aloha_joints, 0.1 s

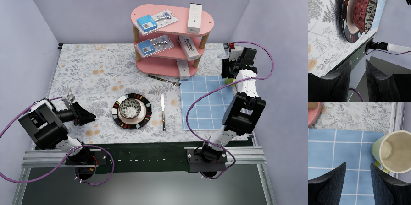R joints -22 97 76 -27 -16 -21, 418 -437 142, 70 1 -72, 7 -100 5, 42. L joints 40 88 42 -73 62 31, 179 270 101, 39 -82 -41, 19 -36 91, 24. Camera -186 -13 970, 46 -3 -89, -2 -100 2
[0.694, 1.532, 0.734, -1.273, 1.082, 0.542, 0.26, -0.387, 1.695, 1.326, -0.476, -0.280, -0.369, 0.46]

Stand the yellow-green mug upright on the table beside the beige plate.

[0.694, 1.532, 0.734, -1.273, 1.082, 0.542, 0.26, -0.460, 1.808, 1.472, -0.474, -0.374, -0.459, 0.46]
